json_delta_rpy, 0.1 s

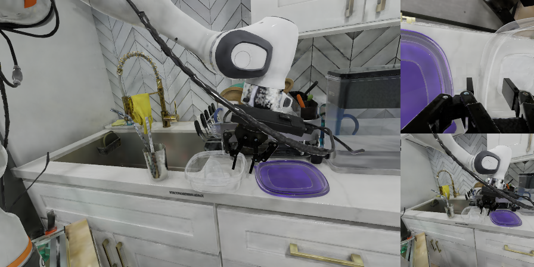R 528 -150 288, -18 19 -97, -64 72 26, 42. Camera 184 -480 557, 53 78 -33, 80 -59 -11

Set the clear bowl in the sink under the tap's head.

{"arm": {"position": {"x": -0.6, "y": 0.5, "z": -2.6}, "grip": 0.48}}
